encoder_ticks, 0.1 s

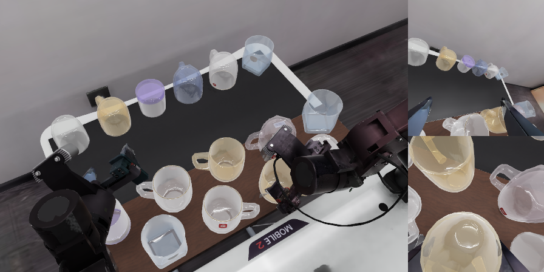R joints 79 79 35 -28 30 53, 132 -72 122, 51 18 -84, 34 -94 1, 76. L joints 2 34 14 3 29 -28, 267 225 243, 83 -47 -30, -22 -77 59, 88. Camera -78 235 785, 48 -28 -83, -50 -87 0
2949,2943,2445,1731,2385,2648,76,2068,2435,2202,2080,2383,1733,88

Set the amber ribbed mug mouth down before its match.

2934,2866,2492,1649,2366,2632,36,2072,2514,2209,2187,2470,1638,88
